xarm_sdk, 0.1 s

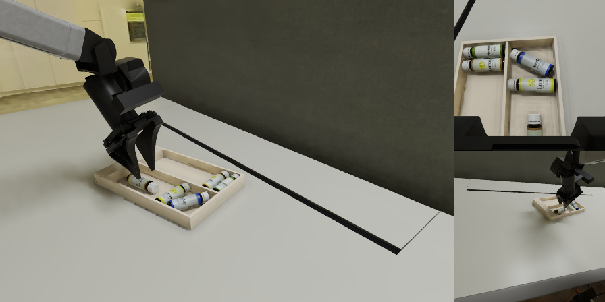R 525 51 47, 22 -56 -80, -96 -25 -9, 35. Camera 308 -485 349, 57 70 -43, 77 -64 -1
arm.set_servo_cartesian([525.3, 51.1, 46.8, -173.5, -36.6, -79.3])
arm.set_gripper_position(401)

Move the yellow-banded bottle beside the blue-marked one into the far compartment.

arm.set_servo_cartesian([519.4, 47.9, 101.7, -176.5, -37.1, -69.6])
arm.set_gripper_position(405)
